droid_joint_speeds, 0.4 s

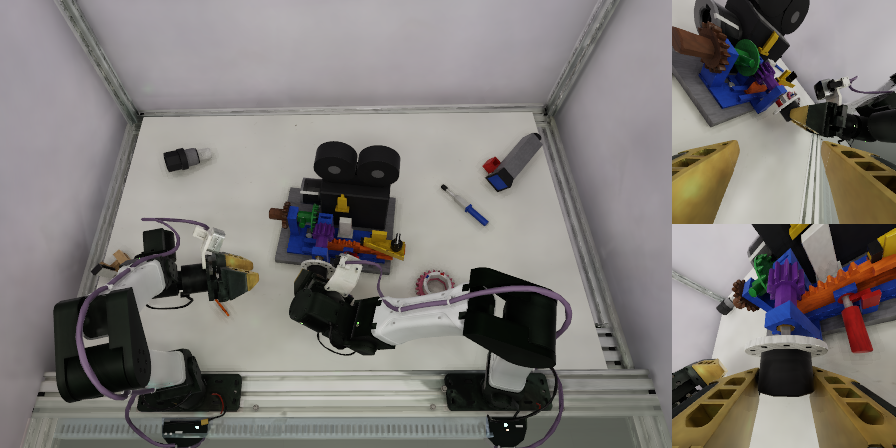R joints 75 99 49 3 42 82, 210 55 86, 78 32 -55, -11 -78 -61, 42. L joints 12 78 28 -31 77 35, 216 185 116, 23 -94 -23, -64 -33 70, 80. Camera -159 -4 966, 49 2 -87, 0 -100 -2

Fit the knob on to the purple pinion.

[-0.08, 0.02, 0.02, 0.05, -0.05, -0.08, 1.00, 0.00, 0.00, 0.00, 0.00, 0.00, 0.00, 0.14]
